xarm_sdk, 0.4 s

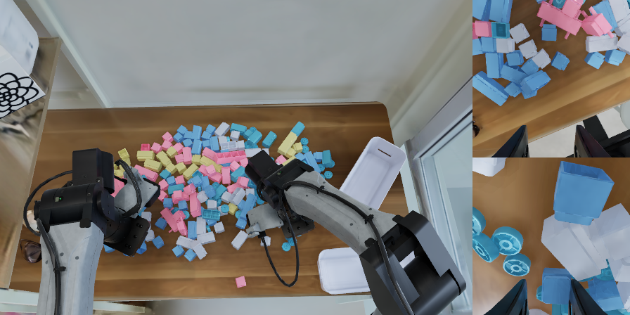R 257 -105 33, 0 -23 -97, 98 21 -5, 30. L 224 237 155, 7 -5 -100, -50 -87 1, 33. Camera 58 39 865, 40 -2 -92, -7 -100 -1
right.set_servo_cartesian([257.0, -104.7, 32.8, -177.2, 12.8, 102.5])
right.set_gripper_position(261)
left.set_servo_cartesian([223.8, 237.2, 155.3, 179.6, -4.7, -29.7])
left.set_gripper_position(289)

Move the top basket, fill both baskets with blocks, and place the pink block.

right.set_servo_cartesian([263.3, -110.8, 25.8, -178.9, 15.0, 100.5])
right.set_gripper_position(260)
left.set_servo_cartesian([223.8, 237.2, 155.3, 179.6, -4.8, -29.8])
left.set_gripper_position(292)
